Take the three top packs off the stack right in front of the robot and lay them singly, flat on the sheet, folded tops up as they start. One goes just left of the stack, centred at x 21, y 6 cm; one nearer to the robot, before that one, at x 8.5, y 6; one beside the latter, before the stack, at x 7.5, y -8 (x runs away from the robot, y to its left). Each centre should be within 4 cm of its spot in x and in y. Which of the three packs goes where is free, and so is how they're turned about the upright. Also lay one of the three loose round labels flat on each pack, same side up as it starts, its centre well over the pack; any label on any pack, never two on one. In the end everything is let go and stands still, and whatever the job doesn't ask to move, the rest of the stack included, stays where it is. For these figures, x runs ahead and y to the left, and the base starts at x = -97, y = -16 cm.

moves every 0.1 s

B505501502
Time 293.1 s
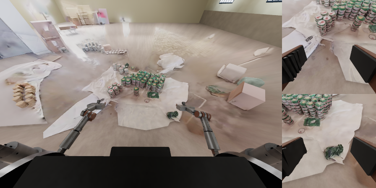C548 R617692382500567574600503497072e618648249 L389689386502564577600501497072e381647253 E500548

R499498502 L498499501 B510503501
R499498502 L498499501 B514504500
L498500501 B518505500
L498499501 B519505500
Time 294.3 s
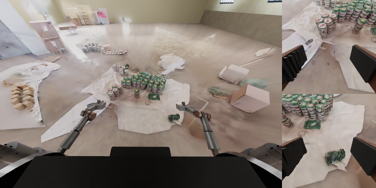C548 R617692382501567575600503497072e618648249 L389689386502564577600501497072e381647252 E500548

B519505499
B519505499
B519505500
B519505500
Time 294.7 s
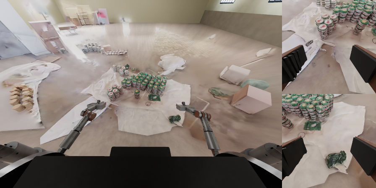C548 R617692382501567575600503497072e618648249 L389689386502564577600501497072e381647252 E500548

B519505500
B519505500
B519506499
B519506499
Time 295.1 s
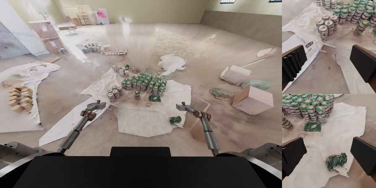C548 R617692382501567575600503497072e618648249 L389689386502564577600501497072e381647252 E500548

B519506499
B520505500
B520505500
B520505500
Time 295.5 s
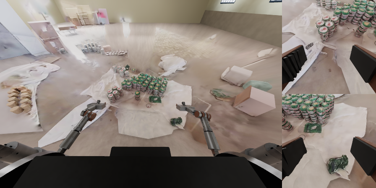C548 R617692382501567575600503497072e618648249 L389689386502564577600501497072e381647252 E500548

B519505500
B519505499
B519505499
B519506499
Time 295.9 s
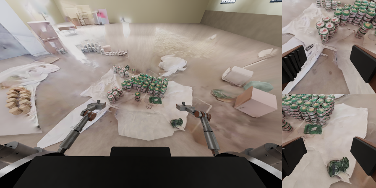C548 R617692382501567575600503497072e618648249 L389689386502564577600501497072e381647252 E500548

B519506499
B519506500
B519505500
B519505499
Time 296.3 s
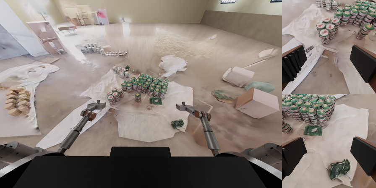C548 R617692382501567575600503497072e618648249 L389689386502564577600501497072e381647252 E500548

B519505499
B519505500
B519506500
B519506499
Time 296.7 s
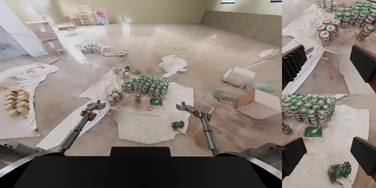C548 R617692382501567575600503497072e618648249 L389689386502564577600501497072e381647252 E500548

B519506499
B519505499
B519505500
B519505499
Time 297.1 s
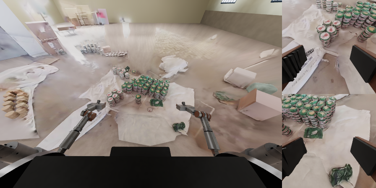C548 R617692382501567575600503497072e618648249 L389689386502564577600501497072e381647252 E500548

B519505499
B519505499
B519505500
B519505500
